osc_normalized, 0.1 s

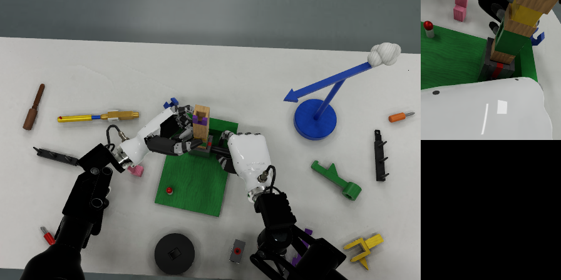R 460 6 24, 23 75 -62, 96 -7 27, 17, tips -42 133 182, -43 172 195, -48 131 147, -67 136 137, -87 143 129. L 465 41 142, -13 -89 44, 98 -18 -9, 39, tips 18 106 196, 16 177 200, 28 130 154, 49 134 148, 71 139 144. Camera 195 9 956, 30 2 -96, 6 -100 0

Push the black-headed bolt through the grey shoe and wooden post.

[0.000, 0.000, 0.000, 0.000, 0.000, 0.000, 1.00, 0.000, 0.000, 0.000, 0.000, 0.000, 0.000, 0.000, 0.000, 0.000, 0.000, 0.000, 0.000, 0.000, 0.000, 0.000, 0.003, -0.001, 0.003, 0.031, -0.012, 0.007, 0.08, 0.000, 0.000, 0.000, 0.000, 0.000, 0.000, 0.000, 0.000, 0.000, 0.000, 0.000, 0.000, 0.000, 0.000, 0.000]
